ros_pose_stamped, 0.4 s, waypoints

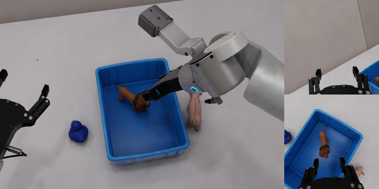R 598 -52 132, 46 32 -83, 54 -84 -3, 47. L 597 194 217, 87 -47 11, -44 -87 -22, 72. Camera 211 53 750, 51 -10 -85, -20 -98 0
right_pose: {position: {x: 0.5983, y: -0.0524, z: 0.1315}, orientation: {x: -0.919, y: -0.265, z: -0.277, w: 0.094}}
right_gripper: {position: 0.0466}
left_pose: {position: {x: 0.5969, y: 0.1935, z: 0.2167}, orientation: {x: 0.625, y: -0.236, z: 0.737, w: 0.100}}
left_gripper: {position: 0.0724}

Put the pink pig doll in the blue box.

right_pose: {position: {x: 0.5617, y: -0.1340, z: 0.1159}, orientation: {x: -0.956, y: -0.053, z: -0.238, w: 0.163}}
right_gripper: {position: 0.0454}
left_pose: {position: {x: 0.5969, y: 0.1937, z: 0.2165}, orientation: {x: 0.625, y: -0.236, z: 0.737, w: 0.100}}
